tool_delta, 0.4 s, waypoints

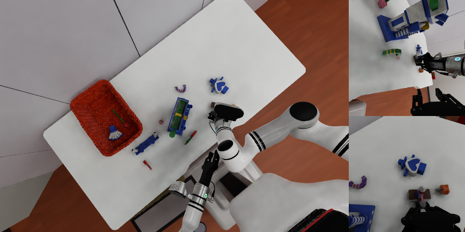R 195 793 90, 10 87 48, 98 0 -21, 16. L 163 733 -93, 40 40 82, 35 -90 27, 39. Camera 825, 0 100 9, 100 0 0

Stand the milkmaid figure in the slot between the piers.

R522499464500501500484 L500500500500500500501
